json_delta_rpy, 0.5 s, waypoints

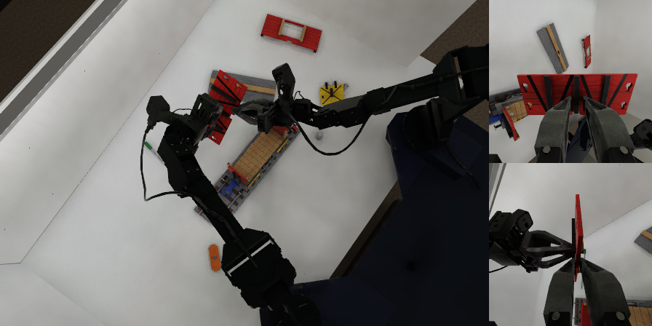R 398 -16 275, 86 38 -35, 3 -72 -69, 5. L 436 14 268, 3 -73 -68, 2 -68 73, 16. Camera 177 251 1280, 13 -17 -98, -80 -60 0

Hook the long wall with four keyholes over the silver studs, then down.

{"right": {"position": {"x": -0.1, "y": 0.1, "z": -0.2}, "rotation": {"roll": -0.1, "pitch": 0.0, "yaw": 0.0}, "grip": 0.00}, "left": {"position": {"x": -0.6, "y": 31.8, "z": 29.8}, "rotation": {"roll": 0.1, "pitch": 0.0, "yaw": 0.2}, "grip": 0.22}}
